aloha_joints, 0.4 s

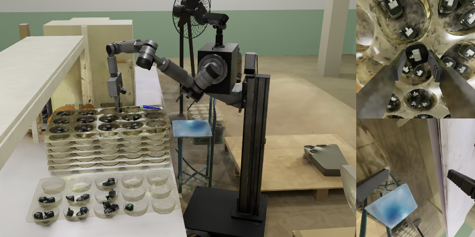R joints 95 -40 -98 -129 36 87 -55, 394 -408 58, 55 -1 -84, 84 -2 55, 92. L joints -45 53 46 -87 -131 81 135, 521 405 279, -6 -6 -100, -23 97 -4, 31. Torso joints 653. Base. Head 59 43. Camera -267 2159 921, 25 -91 -34, -97 -26 0
[-0.793, 0.925, 0.799, -1.524, -2.280, 1.418, 2.361, 0.34, 1.665, -0.706, -1.715, -2.259, 0.633, 1.513, -0.958, 1.00, 0.653, 0.000, 0.000, 0.000, 1.036, 0.752]

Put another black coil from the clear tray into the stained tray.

[-0.833, 1.014, 0.902, -1.467, -2.304, 1.351, 2.454, 0.00, 1.665, -0.706, -1.715, -2.259, 0.633, 1.513, -0.958, 1.00, 0.653, 0.000, 0.000, -0.001, 1.035, 0.752]
